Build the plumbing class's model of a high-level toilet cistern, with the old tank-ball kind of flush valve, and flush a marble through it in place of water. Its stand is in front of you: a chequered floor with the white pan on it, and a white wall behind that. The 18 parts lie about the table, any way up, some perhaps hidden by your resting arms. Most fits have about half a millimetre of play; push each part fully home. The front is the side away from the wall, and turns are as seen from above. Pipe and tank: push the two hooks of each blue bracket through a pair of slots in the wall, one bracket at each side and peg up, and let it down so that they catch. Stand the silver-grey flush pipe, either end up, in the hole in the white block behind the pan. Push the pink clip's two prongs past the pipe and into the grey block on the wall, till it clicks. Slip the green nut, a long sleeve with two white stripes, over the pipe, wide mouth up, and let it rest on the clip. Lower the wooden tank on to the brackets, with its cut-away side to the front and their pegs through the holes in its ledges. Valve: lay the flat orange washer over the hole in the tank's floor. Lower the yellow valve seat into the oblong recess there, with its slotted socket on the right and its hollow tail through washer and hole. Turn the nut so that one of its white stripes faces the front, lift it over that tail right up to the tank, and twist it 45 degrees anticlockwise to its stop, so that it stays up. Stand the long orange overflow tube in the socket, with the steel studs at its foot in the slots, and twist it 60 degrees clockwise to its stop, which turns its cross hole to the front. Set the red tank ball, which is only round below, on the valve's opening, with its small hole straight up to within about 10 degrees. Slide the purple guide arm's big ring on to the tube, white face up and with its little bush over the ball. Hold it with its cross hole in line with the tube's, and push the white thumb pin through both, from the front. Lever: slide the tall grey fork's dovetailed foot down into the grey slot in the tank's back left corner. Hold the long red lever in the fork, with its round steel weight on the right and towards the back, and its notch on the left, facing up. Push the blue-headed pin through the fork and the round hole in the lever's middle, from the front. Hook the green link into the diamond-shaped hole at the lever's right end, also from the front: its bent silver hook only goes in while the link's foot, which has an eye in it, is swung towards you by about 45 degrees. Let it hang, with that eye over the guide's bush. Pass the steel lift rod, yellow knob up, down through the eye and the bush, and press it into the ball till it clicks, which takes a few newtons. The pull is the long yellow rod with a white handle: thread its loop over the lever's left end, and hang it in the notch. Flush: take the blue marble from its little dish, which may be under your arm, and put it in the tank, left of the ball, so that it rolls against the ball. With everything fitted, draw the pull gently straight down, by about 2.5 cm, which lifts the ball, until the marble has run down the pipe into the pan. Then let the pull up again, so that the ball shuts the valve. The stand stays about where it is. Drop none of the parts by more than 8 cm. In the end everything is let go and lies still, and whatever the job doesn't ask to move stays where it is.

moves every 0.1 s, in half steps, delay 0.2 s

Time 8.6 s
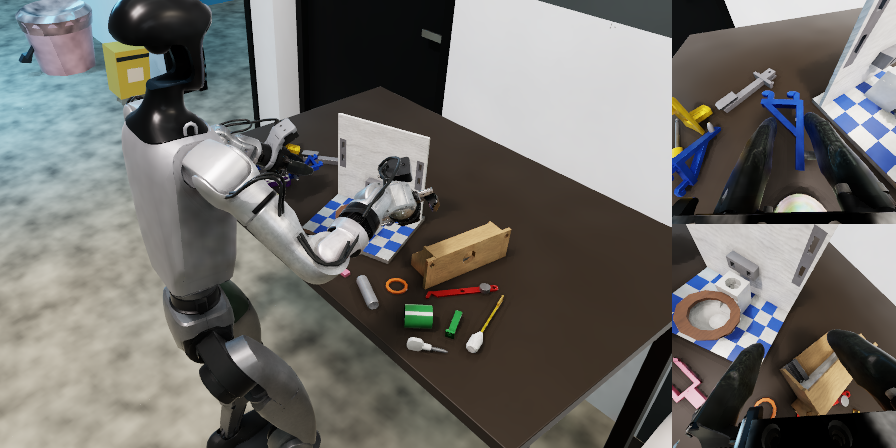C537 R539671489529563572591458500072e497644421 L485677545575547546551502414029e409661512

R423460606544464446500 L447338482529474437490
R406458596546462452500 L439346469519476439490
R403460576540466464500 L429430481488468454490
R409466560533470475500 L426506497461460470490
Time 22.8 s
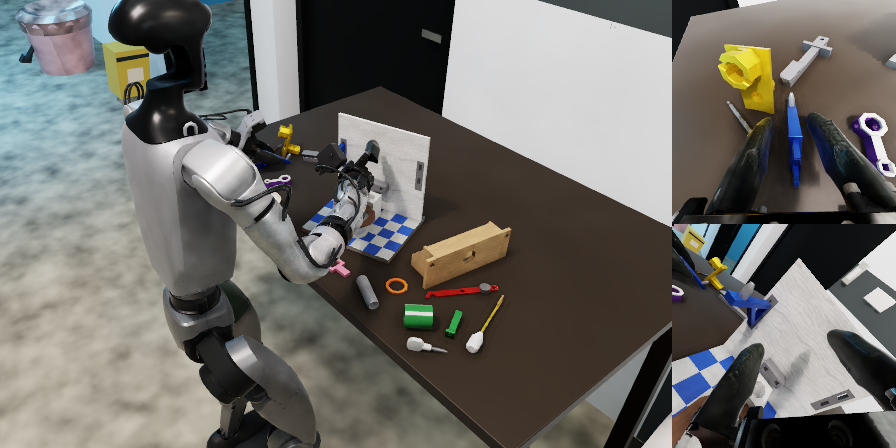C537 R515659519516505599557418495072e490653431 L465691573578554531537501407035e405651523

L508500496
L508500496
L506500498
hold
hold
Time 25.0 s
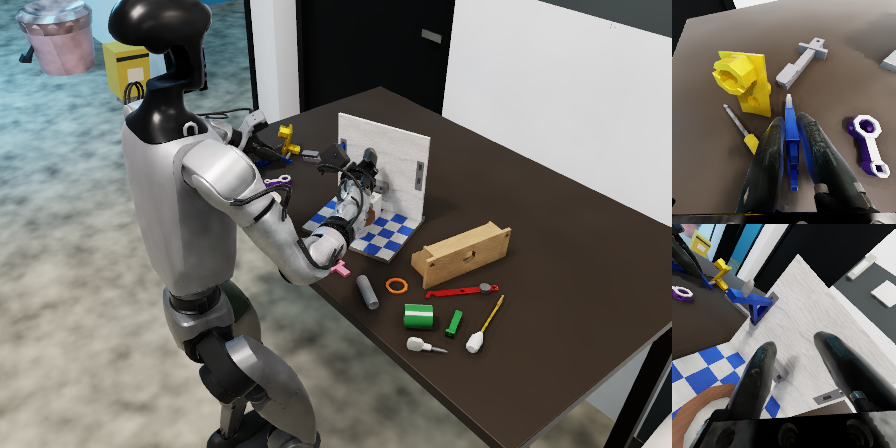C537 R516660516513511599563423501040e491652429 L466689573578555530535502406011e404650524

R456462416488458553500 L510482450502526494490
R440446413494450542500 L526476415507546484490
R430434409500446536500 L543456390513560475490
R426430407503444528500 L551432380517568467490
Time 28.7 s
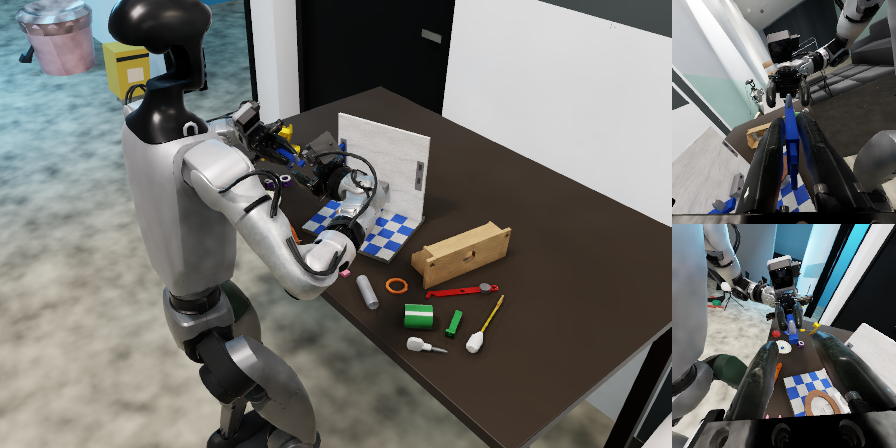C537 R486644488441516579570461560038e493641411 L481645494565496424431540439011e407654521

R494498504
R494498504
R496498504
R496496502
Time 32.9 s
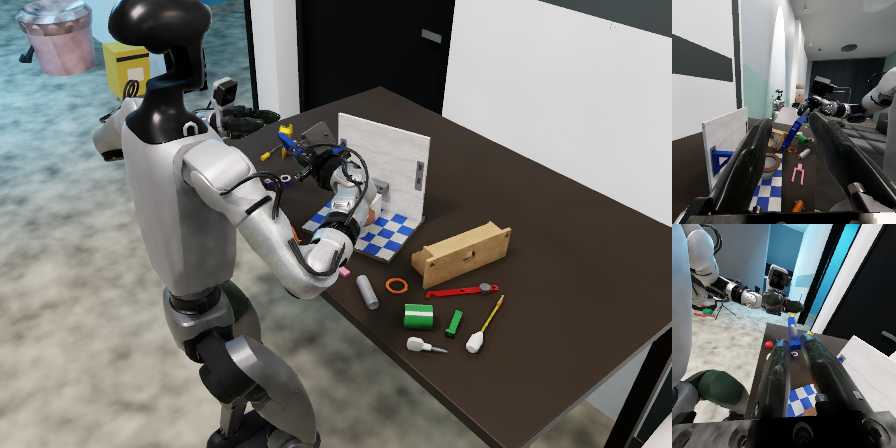C537 R485636494447504585577459550011e493643413 L471635515585471457451486414039e391647516

R633498514500582534491 L522620593487440531500
R644532498491582532491 L527636573493448532500
R639562478485578531491 L549630526501464528500
R629576466485572527491 L568624489505478526500
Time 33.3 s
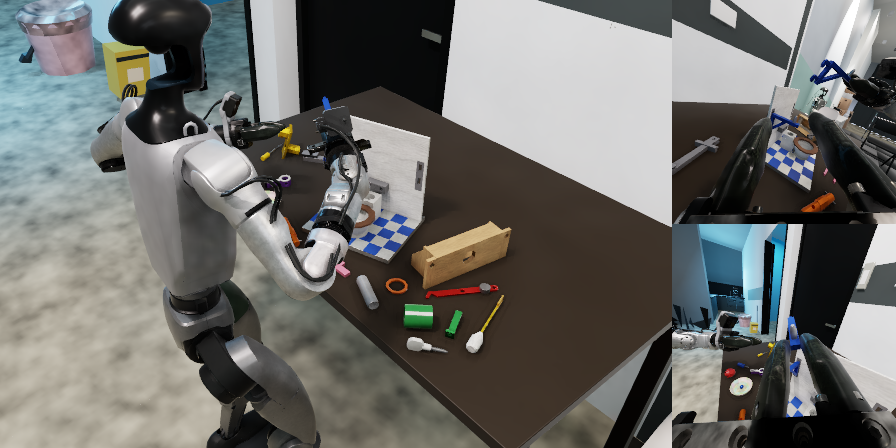C537 R503629500489490599596474508011e491646413 L474652534598483497492467406039e392651512

R608592457483566527491 L582596448509496518500
R592598454481562525491 L587574428511506514500
R564596459481552523491 L584546412514514509500
R544592464483546521491 L582530404516518505500
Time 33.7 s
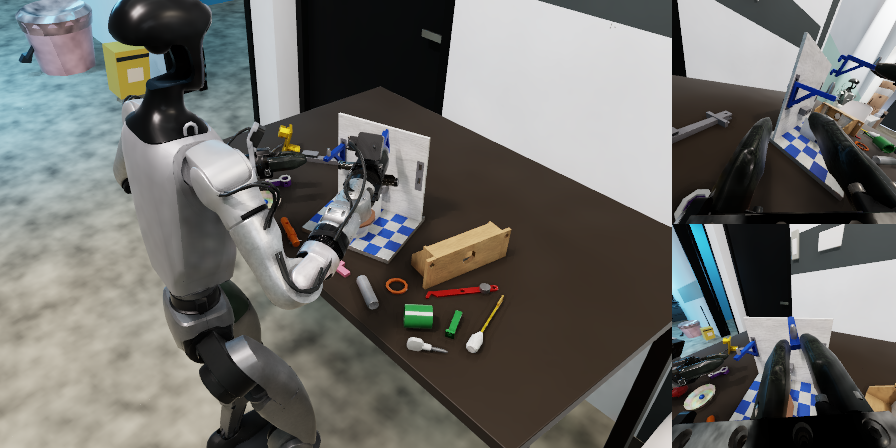C537 R524644495532502595594493468011e487649411 L487669533599493511508467406039e403661508

R530560493488526511491 L576512403516522501500
R525526517494512502491 L570504405516522499500
R515506519 L558494407516522497500
R504506508 L550488410516522495500
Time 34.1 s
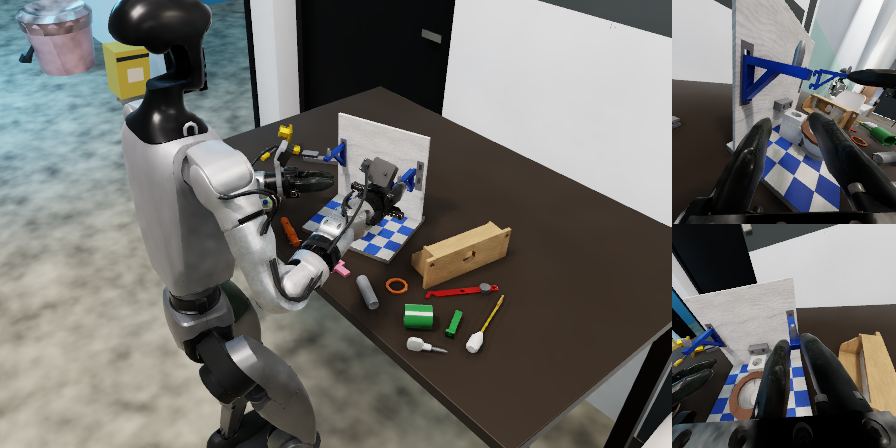C537 R532657491553514584585500447011e483652413 L502673518600493501499474403039e414665505

R500504500 L540486420516520493500
L535488430514518495500
L524492447512514495500
L516494457508510498500
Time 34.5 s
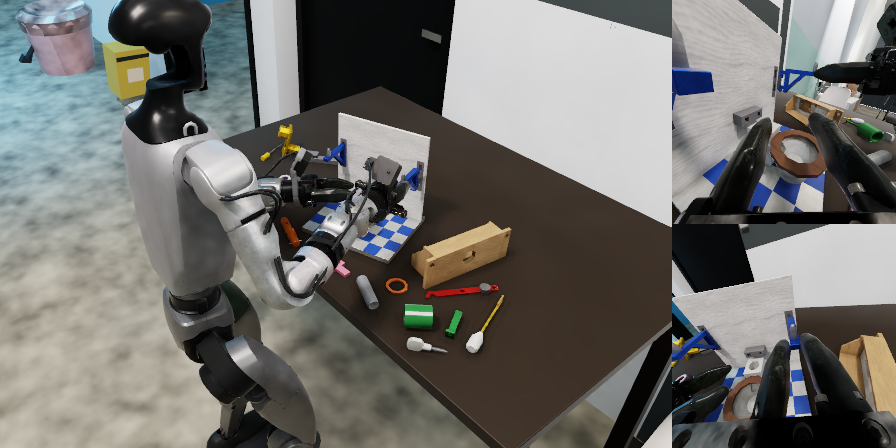C537 R533658493554515583584500446011e484653415 L511670506599490489488482402039e421666504

L509496470506508498500
L505496478504506498500
L503498484
L501496484
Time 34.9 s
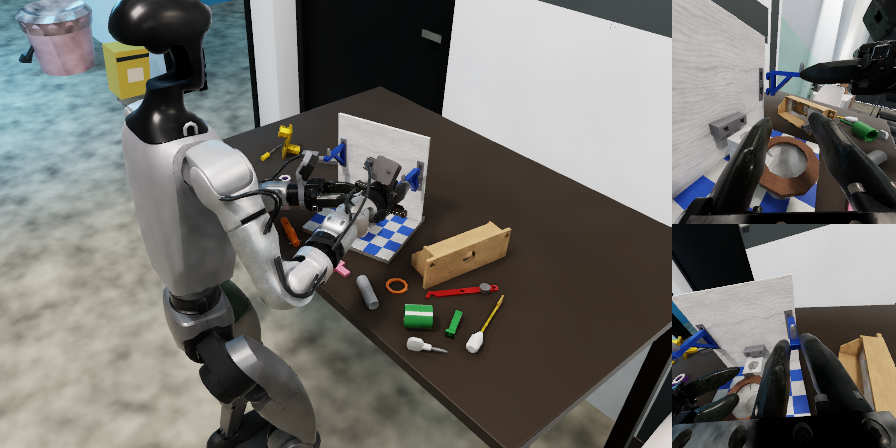C537 R533658493554515583584499446011e484653415 L514670501598489485484485403039e424666503

L501496484
L501494484
L501494488
L502496494
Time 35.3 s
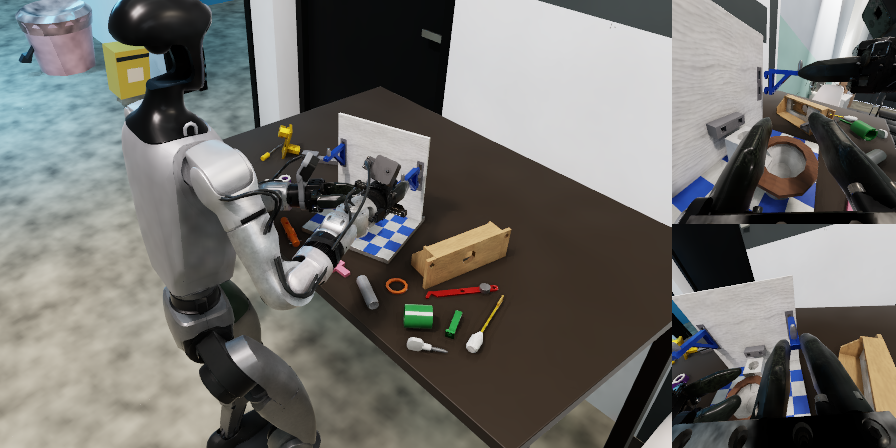C537 R533658493554514583584499446011e484653415 L514670501598489484483486403039e424666503

hold
hold
hold
hold
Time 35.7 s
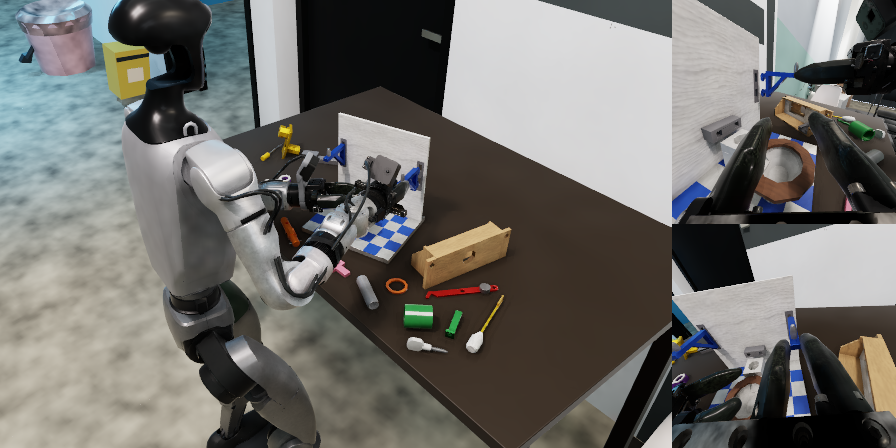C537 R533657493554514583584499446011e484653415 L514669499598488483482486403039e425666503

R502502504
R504504508500498502491
R506504510
R506506510502498502491
R502506508
R502502504
hold
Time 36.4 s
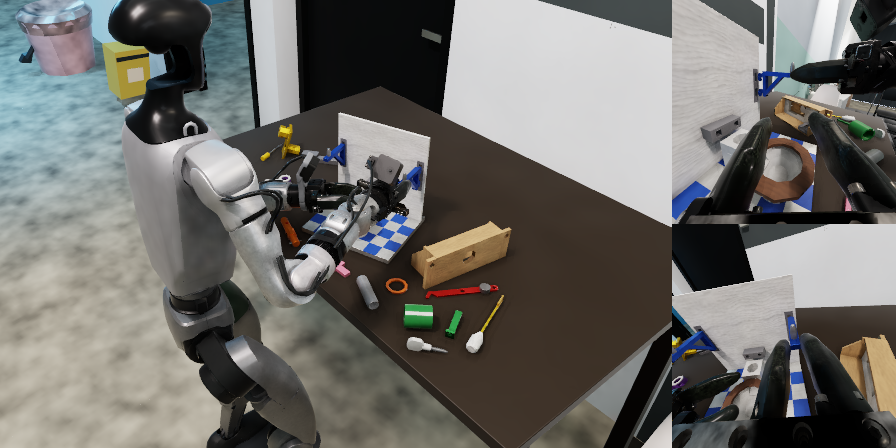C537 R534658494554515583584500446011e485653417 L514669499598489483482486403039e425666503

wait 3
R500498502
R498500504500498502491
R498500504
R500502504
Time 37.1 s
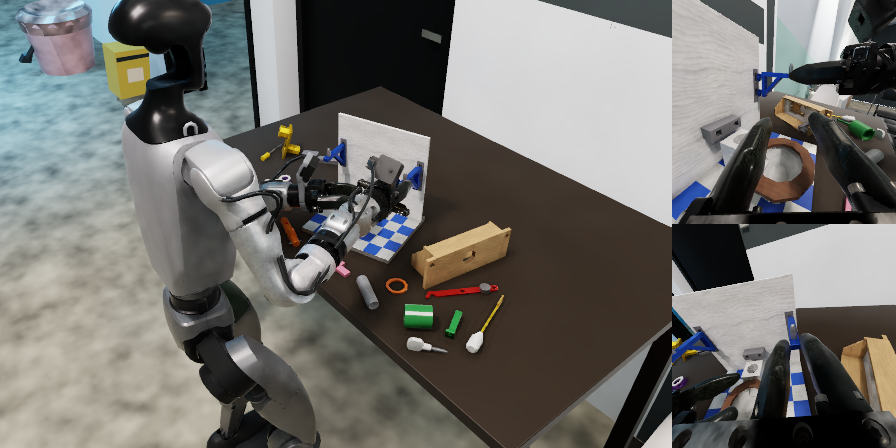C537 R534658495553514583584500446011e485653417 L514669499598489483482486403039e425666503

R502502504
R504502506
R502502504
hold
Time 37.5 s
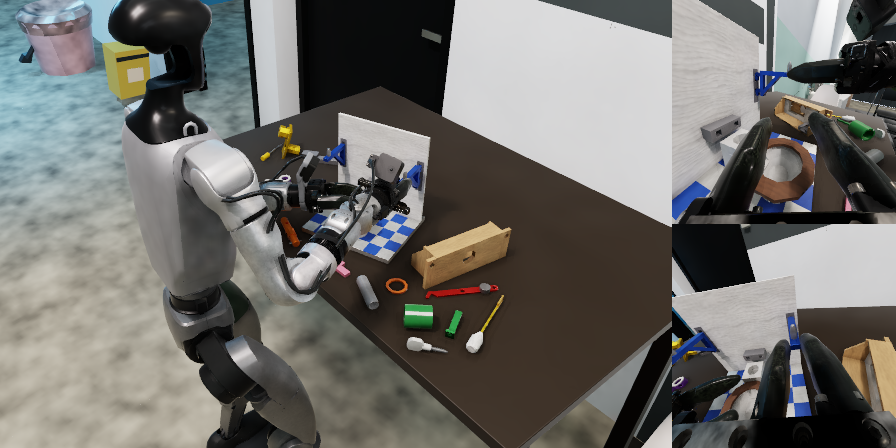C537 R535658495553514584585499447011e486653418 L514669499598489483482486403040e425666503

hold
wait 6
R502500504
R506500510
R509502512
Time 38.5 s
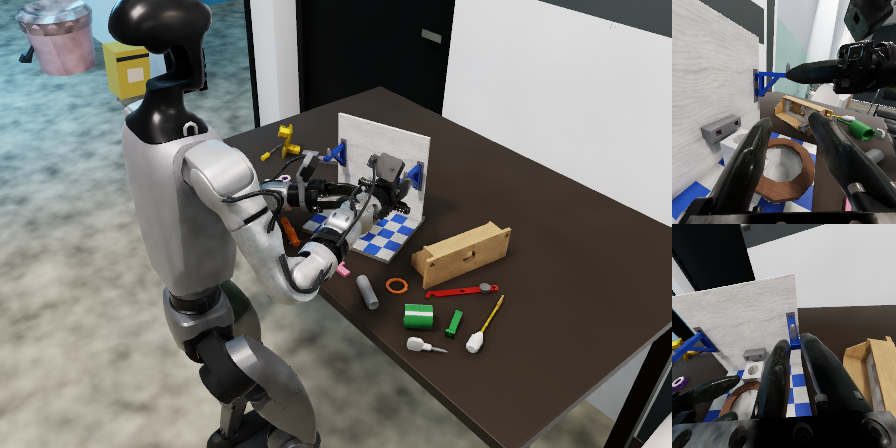C537 R535658496552515584585500447011e486653418 L514669499598489483482486403040e425666503

R511502512
R506502508
R504502502
hold
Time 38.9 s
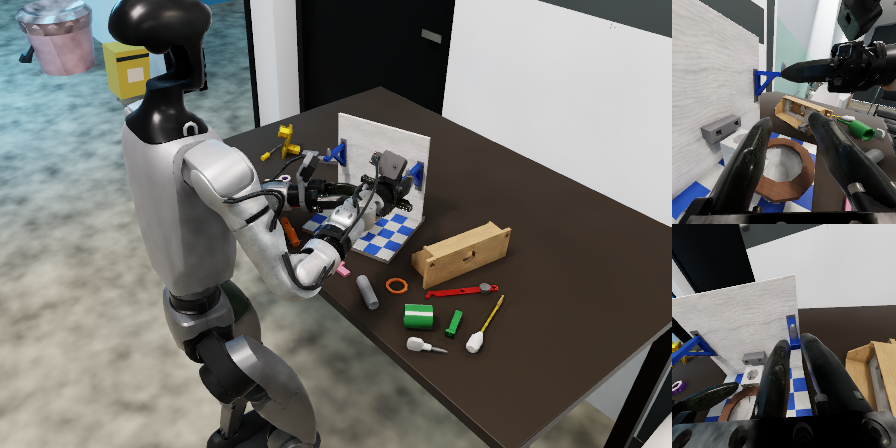C537 R536658498553515584585501447011e487653420 L514669499598489483482486403040e425666503

R500500500
hold
R500500498
hold
R498502498
R498504496
R498508496
R500510498
R500514498
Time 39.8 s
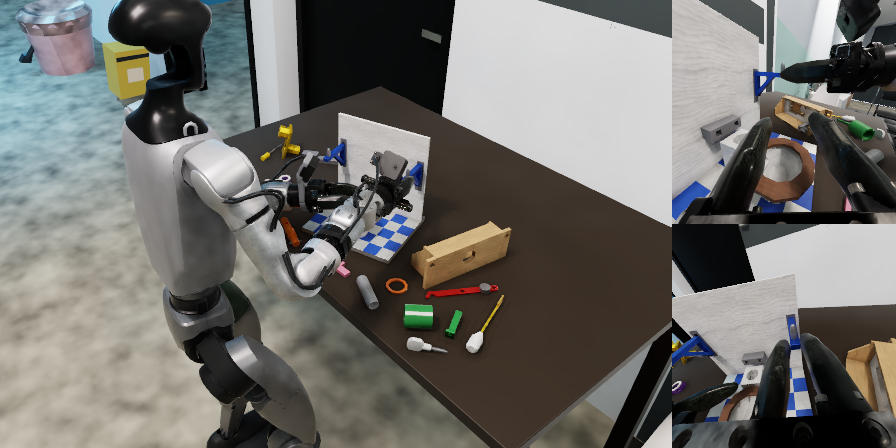C537 R536658498553515584585501447011e487653421 L514669499598489483482486403040e425666503

R500518498
R500514498
R500512498
R498510496
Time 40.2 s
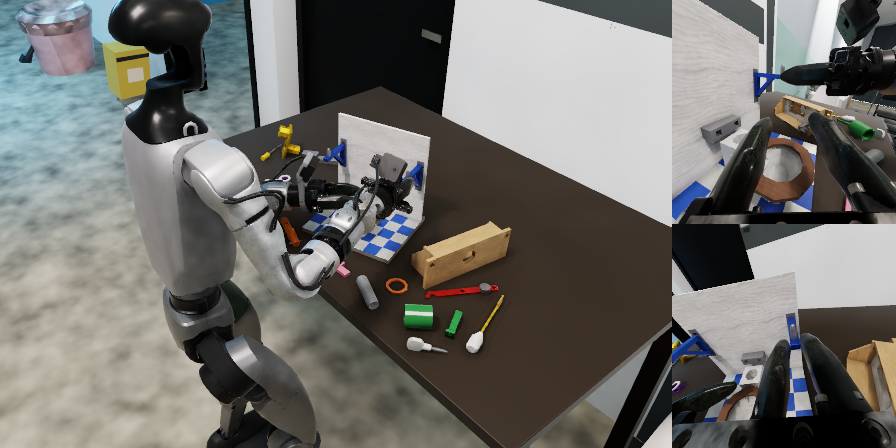C537 R536659498553513584585501447011e487653421 L514669499598489483482486403040e425666503

R498508498
R498508498
R498508498
R498508498
R500500500500500500490
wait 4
R500498498498498500490
hold
hold
hold
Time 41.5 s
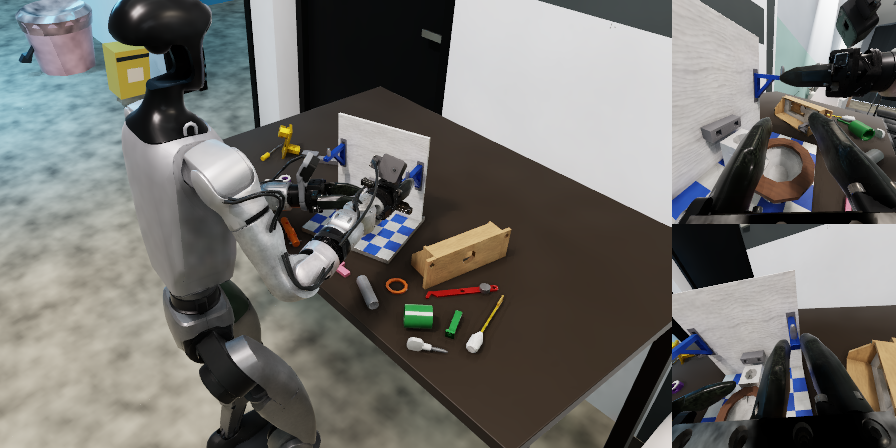C537 R536659498553513584585500447011e486654421 L514669499598489483482486403040e425666503

hold
R502502498
R502504498
R502508498
R500510500
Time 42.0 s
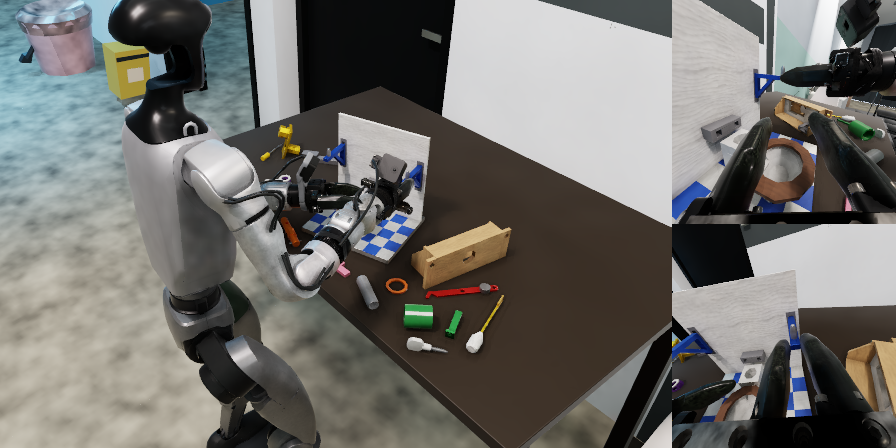C537 R536660498552514584585500447011e487653421 L514669499598489483482486403040e425666503

R500508500
R500506500
R500504500
R500504500
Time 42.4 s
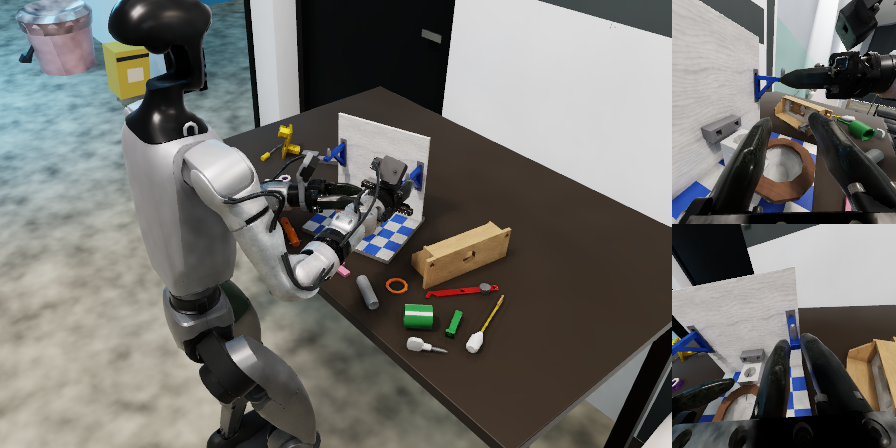C537 R536660498552514584585500448011e486654421 L514669499598489483482486403040e425666503

R500504500
hold
hold
hold
R500502500500502502530
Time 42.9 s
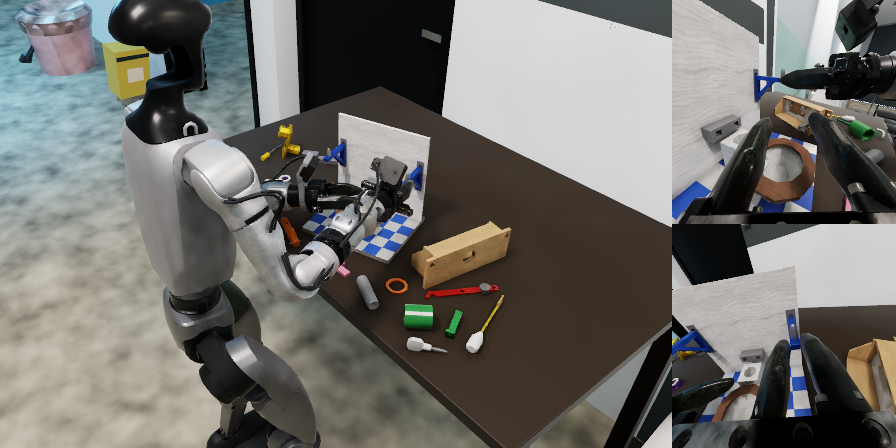C537 R536660498552514584585500448011e486654421 L514669499598489483482486403040e425666503

R500502500500500502530
R500496500500500500522
R502490502502500498505
R502490500
R502492500
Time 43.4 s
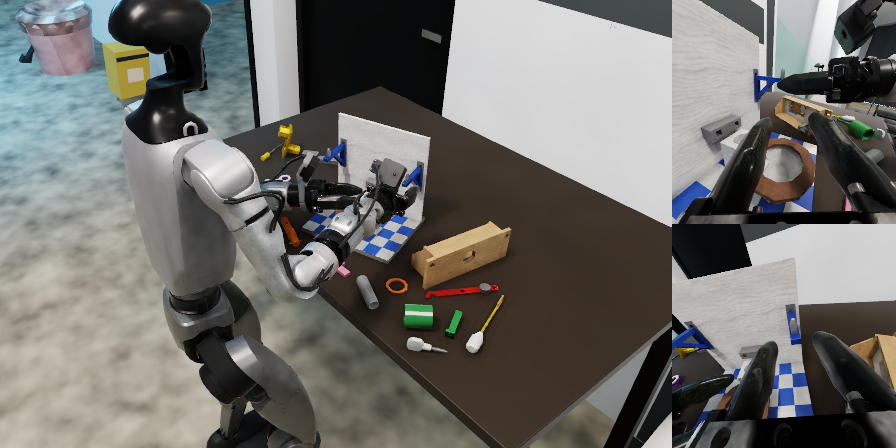C537 R536662498552516584585500448039e486654421 L514669499598489483482486403040e425666503

R502492500
R502494500
R502496500
R496496490
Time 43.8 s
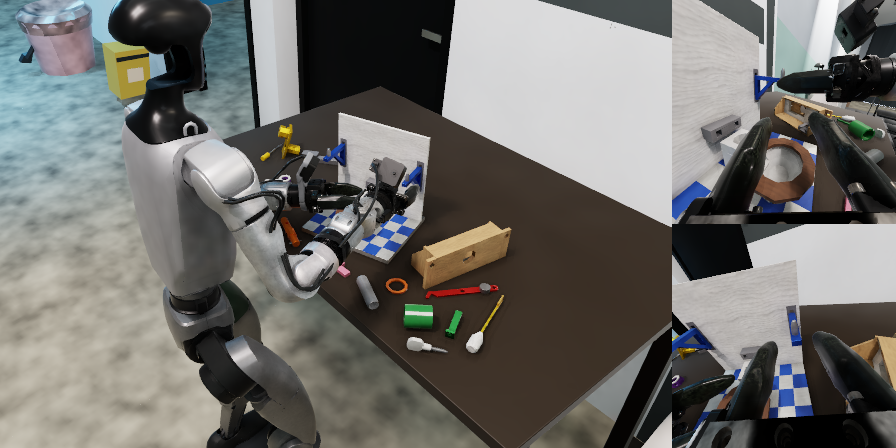C537 R536662498551515584585500448040e486654420 L514669499598489483482486403040e425666503

R489496480
R483494471
R481494469
R479494469
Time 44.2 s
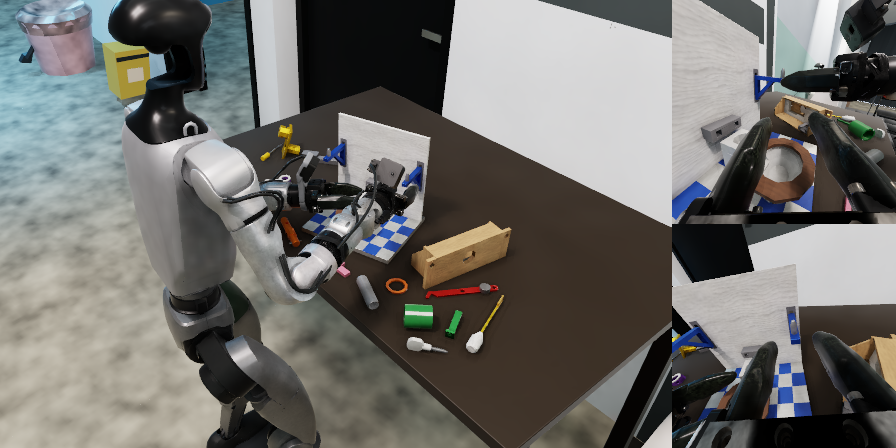C537 R534661496551514585586499448040e485653418 L514669499598489483482486403040e425666503

R479496469
R488506464494490494500
R498516462485480489500
R495540438469462481500
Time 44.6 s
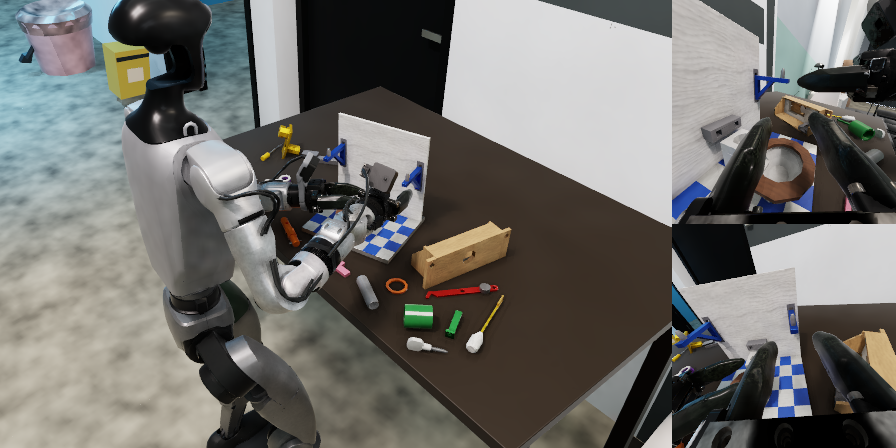C537 R531660490551515585586498449040e482652412 L514669499598489483482486403040e425666503

R488562416457448480500
R477576391447442486500
R467580379442442493500
R458576368440448503500
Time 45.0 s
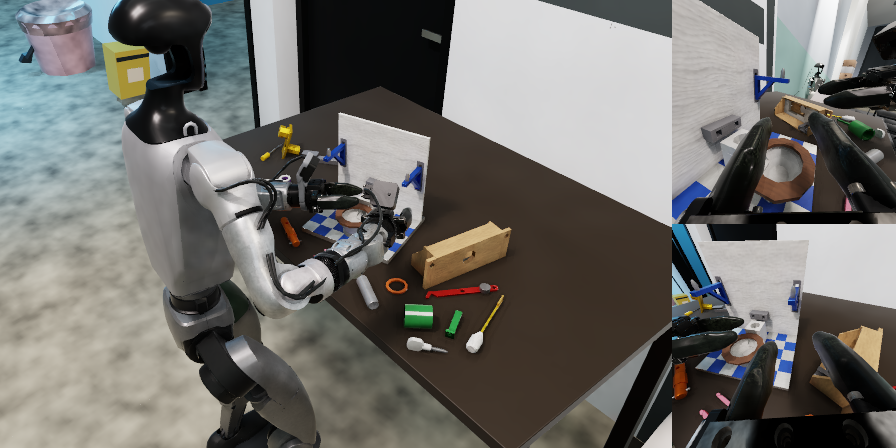C537 R529667478530528591595482475040e483645404 L514669499598489483482486403040e425666503

R456570364440452509500
R460554376448464512500
R463544388457472514500
R473538441474486511500
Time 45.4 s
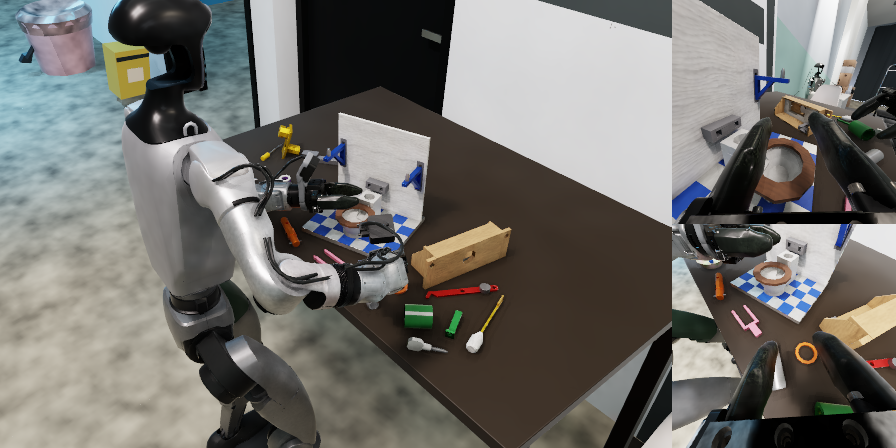C537 R521679456499560580597481515040e485636399 L514669499598489483482486403040e425666503

R487536487488496507500
R496526502494502502500
R500518494494504502500
R500512490496504502500
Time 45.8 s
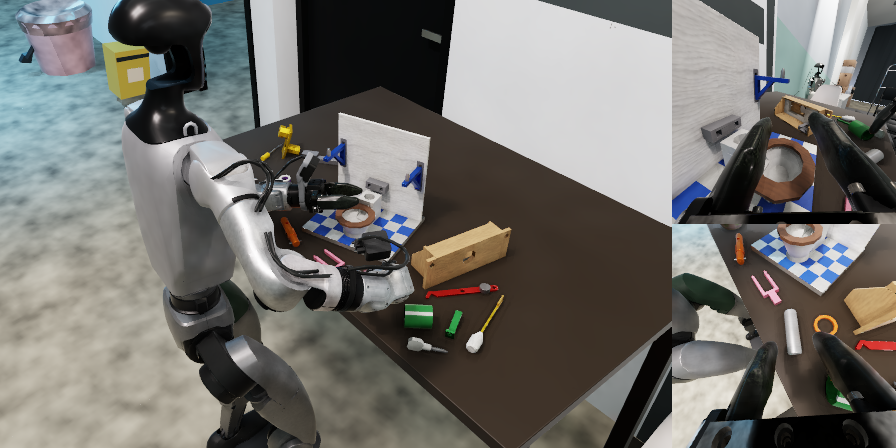C537 R517684449488569571595487528040e485634398 L514669499598489483482486403040e425666503

R500508490496504502500
R502506490
R502506490
R502506492
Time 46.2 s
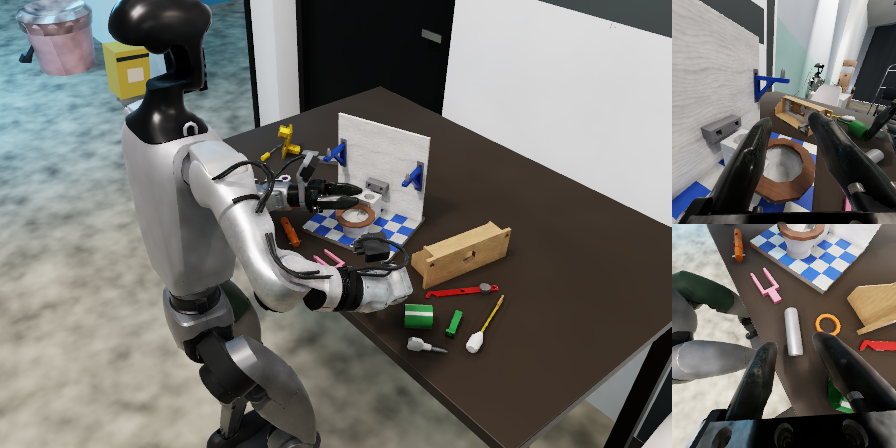C537 R517685449488570570595488528040e485634398 L514669499598489483482486403040e425666503

R502504494
R500502496
hold
hold
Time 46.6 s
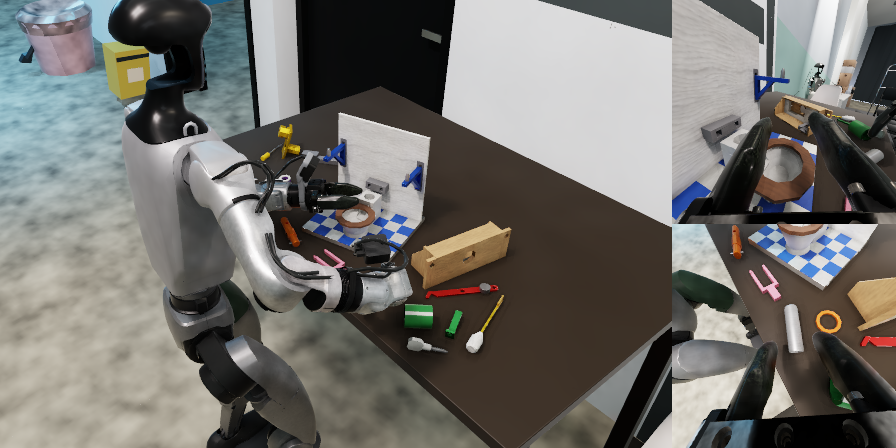C537 R517686448489571570596489527040e485634398 L514669499598489483482486403040e425666503

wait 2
R501510514500502500506
R499522526498504500506
R496530534
R491534532
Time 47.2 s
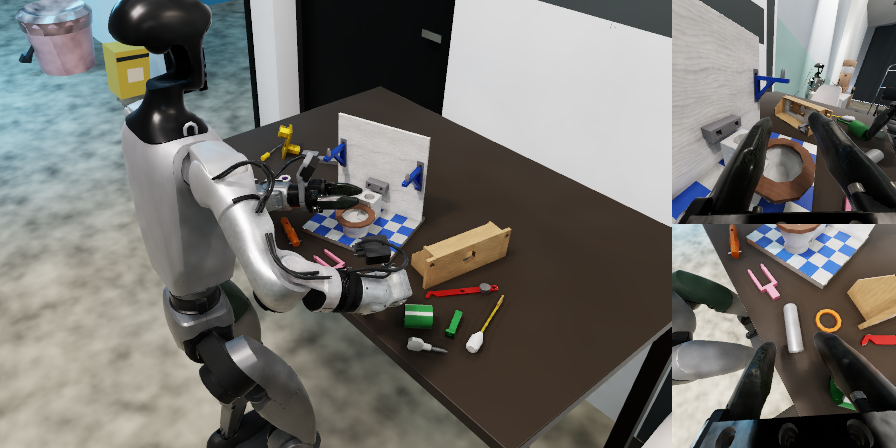C537 R517687449490571570596489525044e485635398 L514669499598489483482486403040e425666503

R493530528
R495526522
R495520514
R497516512
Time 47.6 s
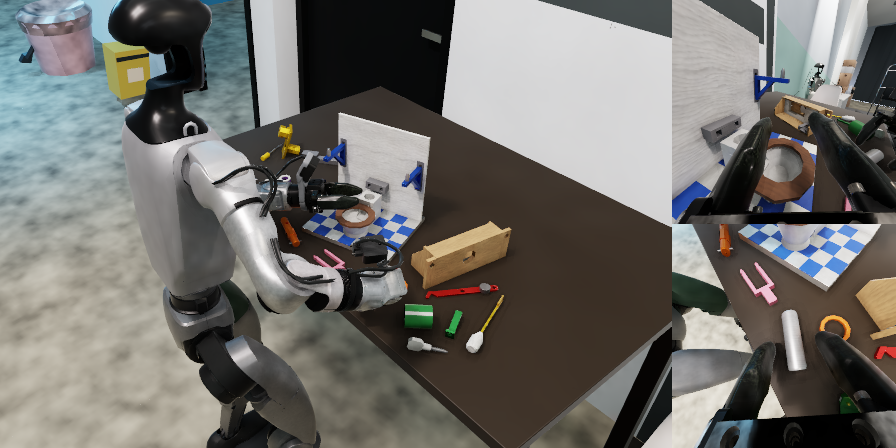C537 R516692454490571569596489525045e486638401 L514669499598489483482486403040e425666503

R496508508
R498504506
R498502504
R496502504
